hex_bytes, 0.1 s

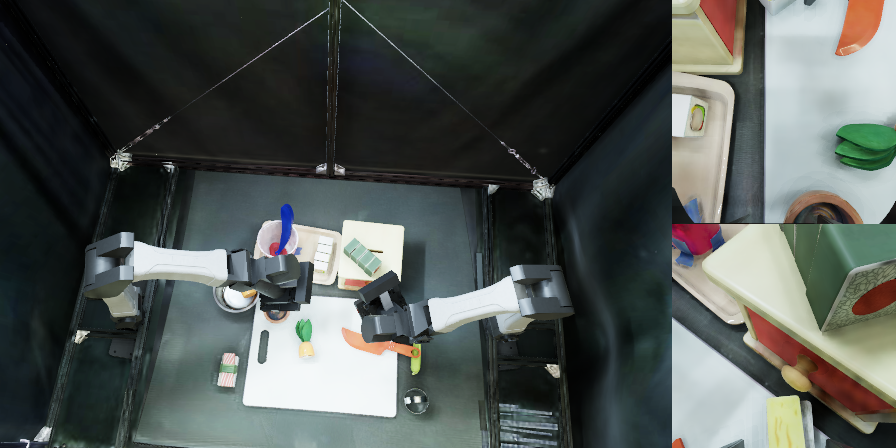R 129 1293 294, -37 72 59, 85 1 53, 64. L -107 1277 323, 46 89 -3, -9 1 -100, 52. Camera 1324, 2 93 38, 100 -2 0

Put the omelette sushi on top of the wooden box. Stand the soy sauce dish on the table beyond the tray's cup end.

8008008007FE7F580720D8008008008008008004A9
